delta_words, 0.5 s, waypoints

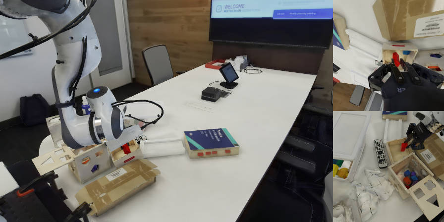R -203 536 731, 7 91 40, -85 27 -45, 28. Camera 643, -1 45 89, 100 3 0

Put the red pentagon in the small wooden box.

R right 9 down 28 away 6 tipright 1 close 28
